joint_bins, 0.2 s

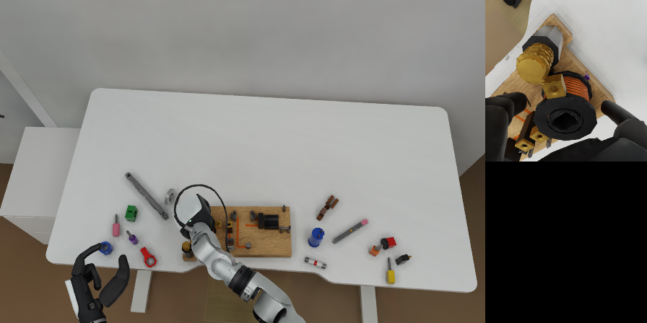R joints -43 12 43 31 -85 12 47, 367 87 72, 14 -19 -97, 70 72 -4, 81, tips -8 61 198, -15 162 200, -17 98 120, -37 101 116, -58 103 121. L joints 49 28 18 -19 -24 -20 11, 261 284 203, 92 -40 2, 39 91 15, 49, tips -6 71 202, -4 135 206, 5 92 124, 26 97 121, 46 101 126. Camera -3 -30 1193, 45 0 -89, 0 -100 0

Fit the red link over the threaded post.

127 129 128 129 127 129 129 236 128 128 128 128 128 128 128 128 128 128 128 128 128 128 128 128 128 128 128 128 128 128 121 128 128 128 128 128 128 128 128 128 128 128 128 128 128 128
